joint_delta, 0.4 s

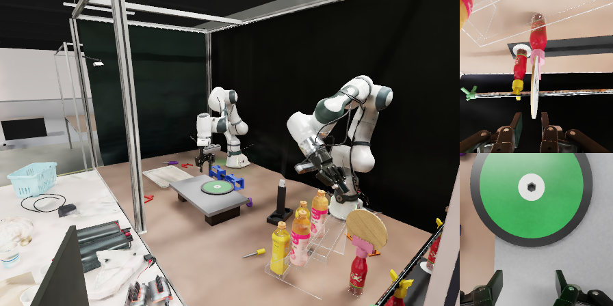R joints 21 22 18 -102 -8 124 -54, 513 -132 190, 0 0 -100, 100 8 0, 66. L joints -15 -17 19 -134 61 111 69, 461 762 366, 4 76 -65, -100 3 -3, 27. Camera 1284 1222 755, -56 -78 -28, -82 58 0

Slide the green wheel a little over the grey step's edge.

R510550491491482556509500
